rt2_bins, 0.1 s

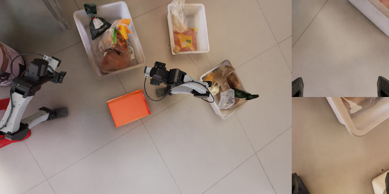R 137 -289 269, 41 15 -90, 87 -36 34, 98. L 243 276 281, 44 -28 -85, -59 -81 -3, 82. Camera -19 -13 1220, 1 -20 -98, -20 -96 19

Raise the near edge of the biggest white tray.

0 119 135 125 122 127 141 0 127 118 126 129 127 121 45
